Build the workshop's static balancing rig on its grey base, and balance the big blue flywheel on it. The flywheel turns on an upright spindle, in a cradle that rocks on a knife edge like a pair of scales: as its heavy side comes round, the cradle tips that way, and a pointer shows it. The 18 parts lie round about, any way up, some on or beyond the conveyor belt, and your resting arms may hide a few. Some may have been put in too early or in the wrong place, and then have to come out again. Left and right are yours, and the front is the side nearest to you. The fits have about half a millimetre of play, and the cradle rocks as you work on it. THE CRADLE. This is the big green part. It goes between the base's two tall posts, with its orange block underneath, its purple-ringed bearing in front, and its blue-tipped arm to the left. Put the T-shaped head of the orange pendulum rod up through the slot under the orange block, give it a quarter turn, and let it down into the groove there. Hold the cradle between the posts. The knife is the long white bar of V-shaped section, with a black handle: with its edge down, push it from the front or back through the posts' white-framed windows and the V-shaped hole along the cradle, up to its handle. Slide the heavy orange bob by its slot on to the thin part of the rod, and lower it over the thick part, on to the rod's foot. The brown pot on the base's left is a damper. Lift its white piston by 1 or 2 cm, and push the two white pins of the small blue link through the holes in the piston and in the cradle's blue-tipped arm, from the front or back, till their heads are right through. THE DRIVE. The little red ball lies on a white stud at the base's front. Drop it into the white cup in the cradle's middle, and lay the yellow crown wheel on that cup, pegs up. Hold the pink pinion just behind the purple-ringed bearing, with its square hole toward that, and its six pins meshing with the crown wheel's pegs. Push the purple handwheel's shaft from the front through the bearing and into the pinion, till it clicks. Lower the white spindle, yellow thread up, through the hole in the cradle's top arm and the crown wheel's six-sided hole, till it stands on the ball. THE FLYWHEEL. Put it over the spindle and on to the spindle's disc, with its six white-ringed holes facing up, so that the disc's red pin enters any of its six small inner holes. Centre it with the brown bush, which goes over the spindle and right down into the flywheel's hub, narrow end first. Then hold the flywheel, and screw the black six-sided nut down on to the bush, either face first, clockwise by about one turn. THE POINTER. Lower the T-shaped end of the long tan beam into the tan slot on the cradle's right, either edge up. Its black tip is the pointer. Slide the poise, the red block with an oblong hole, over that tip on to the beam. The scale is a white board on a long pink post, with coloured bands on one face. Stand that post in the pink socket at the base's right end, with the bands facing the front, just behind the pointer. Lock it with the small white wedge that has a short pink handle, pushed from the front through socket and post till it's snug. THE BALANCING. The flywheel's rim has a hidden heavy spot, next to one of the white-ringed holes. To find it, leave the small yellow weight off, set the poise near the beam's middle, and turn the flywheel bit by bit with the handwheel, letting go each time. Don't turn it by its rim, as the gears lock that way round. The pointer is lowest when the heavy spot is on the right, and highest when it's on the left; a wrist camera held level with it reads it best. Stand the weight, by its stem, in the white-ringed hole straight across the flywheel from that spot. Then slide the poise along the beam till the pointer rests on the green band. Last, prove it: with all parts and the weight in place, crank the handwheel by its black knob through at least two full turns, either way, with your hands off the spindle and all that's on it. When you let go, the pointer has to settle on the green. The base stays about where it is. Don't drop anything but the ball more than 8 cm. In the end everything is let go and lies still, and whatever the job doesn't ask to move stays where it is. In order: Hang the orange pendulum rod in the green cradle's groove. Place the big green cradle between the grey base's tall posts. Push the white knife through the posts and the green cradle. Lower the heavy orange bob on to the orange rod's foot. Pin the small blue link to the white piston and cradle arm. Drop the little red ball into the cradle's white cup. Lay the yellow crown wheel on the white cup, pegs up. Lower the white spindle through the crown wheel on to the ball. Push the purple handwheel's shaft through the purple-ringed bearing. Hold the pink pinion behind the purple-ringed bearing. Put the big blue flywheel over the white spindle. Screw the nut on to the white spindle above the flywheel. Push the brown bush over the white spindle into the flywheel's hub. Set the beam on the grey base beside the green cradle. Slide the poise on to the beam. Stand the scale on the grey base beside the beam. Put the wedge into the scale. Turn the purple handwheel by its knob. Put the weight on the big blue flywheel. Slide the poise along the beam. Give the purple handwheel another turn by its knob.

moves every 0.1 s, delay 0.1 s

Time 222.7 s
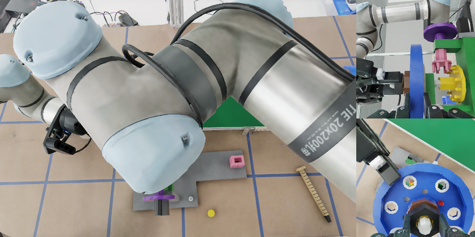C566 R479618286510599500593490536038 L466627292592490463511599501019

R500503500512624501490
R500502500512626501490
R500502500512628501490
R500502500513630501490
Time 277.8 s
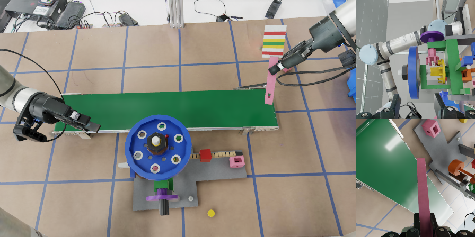C566 R558638335430570485470452417015 L443630301592490463511599501048

R479538404540472512490
R475544406538474511490
R472546414534478509490
R471547421530481508490
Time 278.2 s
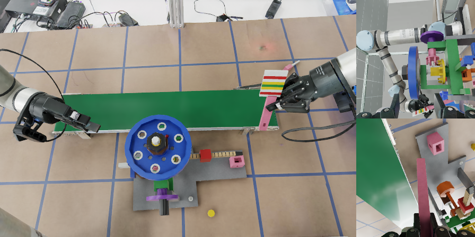C566 R552648312426567490494479402015 L443630301592490463511599501048

R473541436524485506490
R475536448519489504490
R475529461513492503490
R474525471509495502490
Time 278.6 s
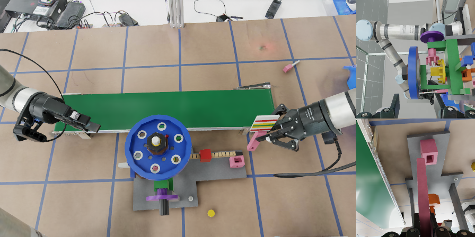C566 R546657299424565493505495400015 L443630301592490463511599501048

R476520480506497501490
R478515485503498500490
R484510491
R490505495
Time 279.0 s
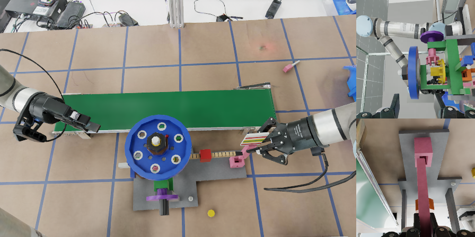C566 R541662294424564494507499400015 L443630301592490463511599501048

R495502498
R498501499
hold
hold
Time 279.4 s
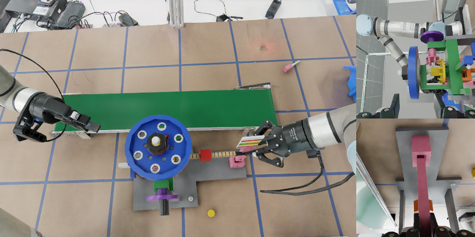C566 R540662294424565494507499400015 L443630301592490463511599501048

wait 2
R499500499
R499502498500501501490
R499505498
R499507499
R500509500
R500510500
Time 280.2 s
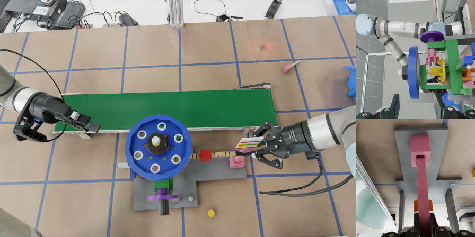C566 R539663293424564495507500400015 L443630301592490463511599501048

R500510500
R501509500
R501506500
R501504500
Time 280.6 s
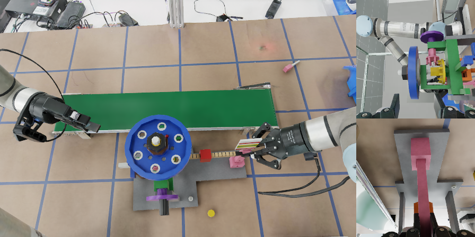C566 R539665293423564495507500400015 L443630301592490463511599501048

R501502500
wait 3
R500504500
R500506500
R500510500
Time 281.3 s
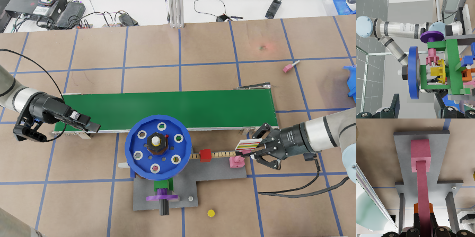C566 R539666293423564495507500400015 L443630301592490463511599501048

R500513500
R500515500
R500517500500500501490
R500516499
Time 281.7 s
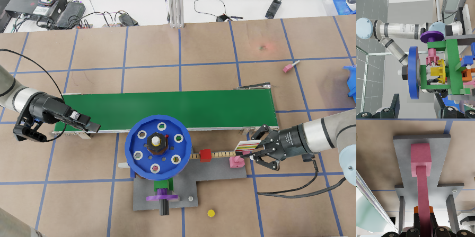C566 R539670293423564495507499400015 L443630301592490463511599501048

R500515499
R499512499
R499510500
R499508500
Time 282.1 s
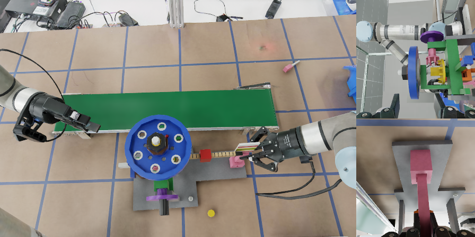C566 R539673293423563495507500400015 L443630301592490463511599501048

R500506500
R500504500
R500503500
hold
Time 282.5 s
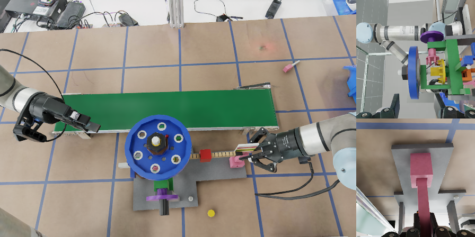C566 R539674293423563495506500400015 L443630301592490463511599501048

hold
hold
hold
hold
R500501499500500500516
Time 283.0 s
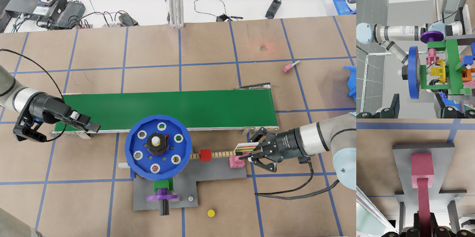C566 R539674293423563495506500400015 L443630301592490463511599501048

R500501499500500500516
R500501499500500500516
R500501499500500500516
R500500499500500500512
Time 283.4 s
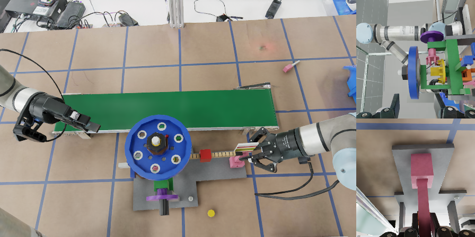C566 R539675293423563495506500400031 L443630301592490463511599501048

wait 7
R505496500
R510492501
R523482504499500500509
R535473507498501499509
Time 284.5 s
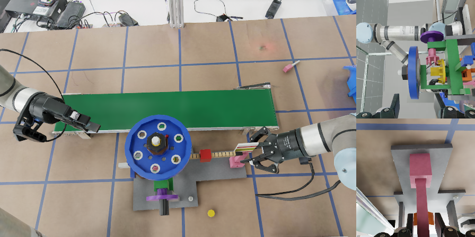C566 R542673293423563495506499400031 L443630301592490463511599501048

R541468516493504497509
R545466523489507495509
R549463538481513491500
R553461550475518487500
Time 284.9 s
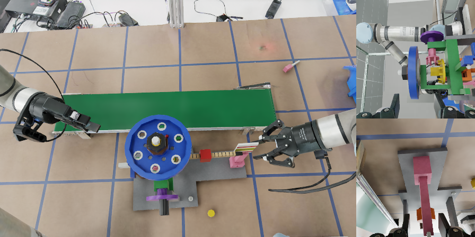C566 R550666297424565494502493400040 L443630301592490463511599501048

R558459561470524484500
R561457569467528481500
R563459574465532479500
R564461578464535477500
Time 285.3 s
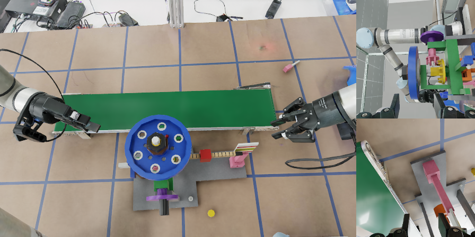C566 R566655314434574490476467409040 L443630301592490463511599501048

R563469581465539476500
R562477583466542475500
R560490585469545474500
R558502586471546474500
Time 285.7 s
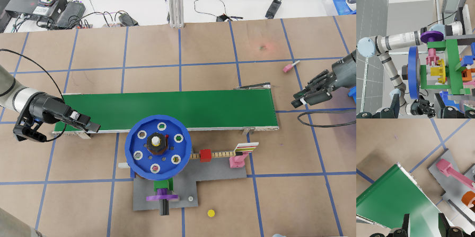C566 R581649334447584488441453435040 L443630301592490463511599501048

R554516587474548474500
R551527587476550474500
R546538587479551474500
R542546585482553474500
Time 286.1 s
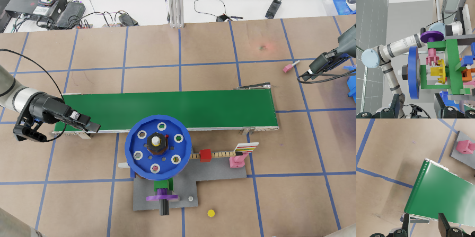C566 R594654355461591488412460476040 L443630301592490463511599501048

R536551582485554475500
R530554578488555475500
R523553572491556476500
R516552566493556477500
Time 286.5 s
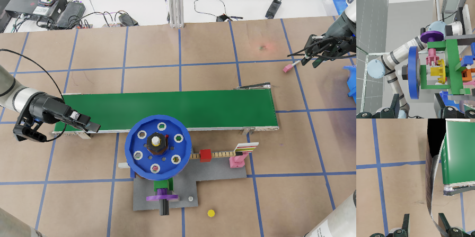C566 R601664371475596491404477516040 L443630301592490463511599501048

R508546557496556479500
R503541549499556480500
R498533540501550483500
R495526532503545485500
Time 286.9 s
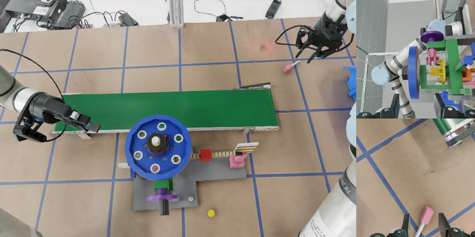C566 R603675385490599496419494559040 L443630301592490463511599501048

R495519524503535489500
R495514517503526492500
R496509511502517495500
R497506506501510497500
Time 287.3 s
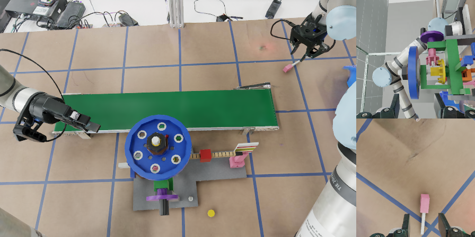C566 R602679390498600500439499579040 L443630301592490463511599501048

R498504503500505498500
R498503502
R499502502
R499502502
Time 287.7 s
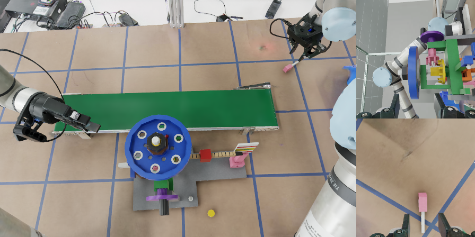C566 R602679391500600500442500582040 L443630301592490463511599501048

R499502501
hold
hold
hold
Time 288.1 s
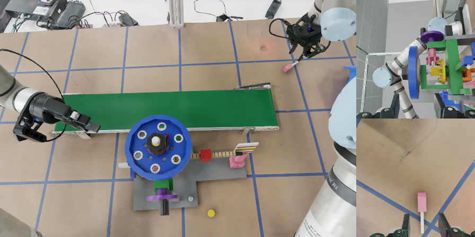C566 R602680391500600500442500582040 L443630301592490463511599501048

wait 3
R500505500
R500510500
R500524500
R500536500
R500541500
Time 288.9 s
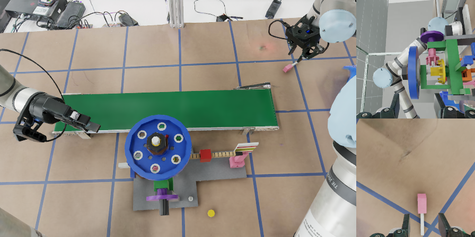C566 R602685391500600500442500581040 L443630301592490463511599501048

R500542500
R500540500
R500537500
R500532500
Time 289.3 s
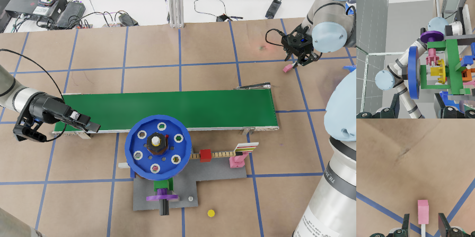C566 R602694391500600500442500581040 L443630301592490463511599501048

R500527500
R500519500
R500512500
R500507500501500500460
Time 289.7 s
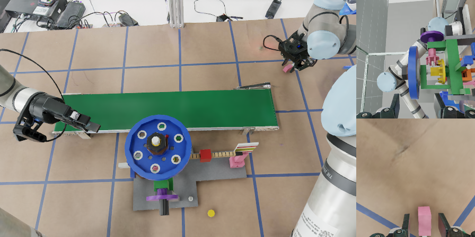C566 R602699391500600500442500581040 L443630301592490463511599501048

R500504500501500500460
R500502500501500500460
hold
R500500500500500500472
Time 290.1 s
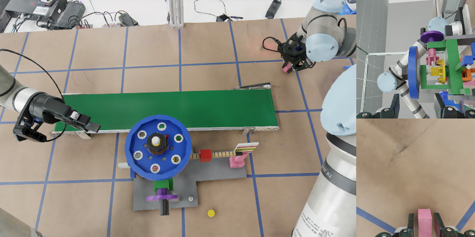C566 R602700391500600501442499581016 L443630301592490463511599501048

R500499500500500500484
R500499500500500500484
R500499500500500500484
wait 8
R500492499
R500485499
R496473497499499500490
R492460495500498500490
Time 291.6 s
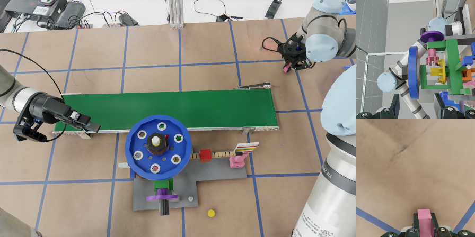C566 R601698391500600500442500581016 L443630301592490463511599501048

R481448488501495500490
R470441480501492499490
R457434468502488499490
R448429458502486499490
